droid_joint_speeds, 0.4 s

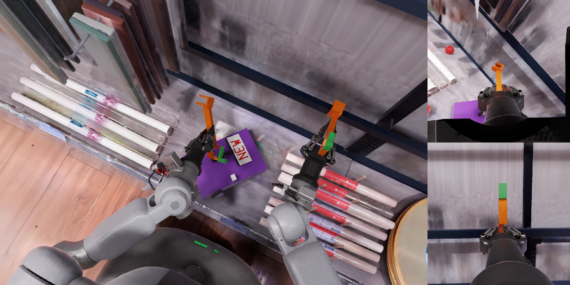R joints -37 53 -22 105 38 1 50, 625 -152 378, 100 0 4, 0 -100 0, 14. L joints 68 -72 -6 -114 -64 -3 -51, 512 161 214, 86 8 -51, 43 -65 62, 20. Camera 181 -19 1291, 26 13 -96, 45 -89 0

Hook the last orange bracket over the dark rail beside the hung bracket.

[0.00, 0.00, 0.00, 0.00, 0.00, 0.00, 0.00, 1.00, 0.27, 0.03, -0.21, -0.30, -0.83, 0.05, 0.72, 1.00]
